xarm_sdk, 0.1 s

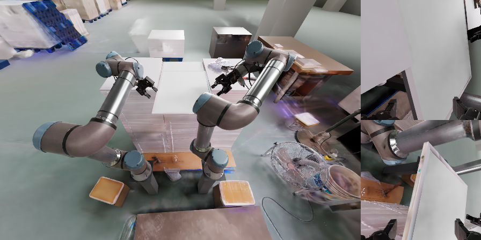R 343 -250 68, -20 75 -63, -17 61 78, 88. L 330 153 55, -26 -70 -67, -23 -63 74, 88. Camera -340 -4 567, 66 -2 -75, -2 -100 1
right.set_servo_cartesian([343.3, -250.4, 67.8, 129.2, 0.2, -164.5])
right.set_gripper_position(850)
left.set_servo_cartesian([330.4, 152.6, 55.1, 132.1, -0.1, -20.4])
left.set_gripper_position(850)

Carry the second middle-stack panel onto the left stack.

right.set_servo_cartesian([340.1, -250.4, 64.9, 128.4, 0.1, -164.5])
left.set_servo_cartesian([330.3, 152.6, 55.1, 132.0, 0.0, -20.4])
